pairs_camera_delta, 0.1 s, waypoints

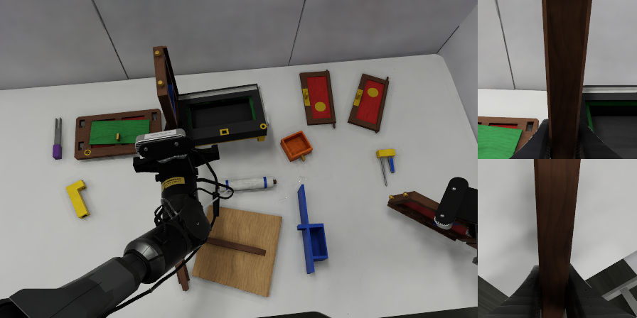R 418 123 635, 19 32 93, 46 -86 20, 16. L -118 -54 661, -17 -74 65, 98 -15 8, 16. Camera 760, 1 -37 -93

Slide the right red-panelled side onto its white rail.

R: position x=-25 y=-21 z=+5 rotation rx=+7.7 ry=-3.1 rz=+1.6 grip=-16 | L: rotation rx=-0.3 ry=-0.1 rz=+0.0 grip=-16
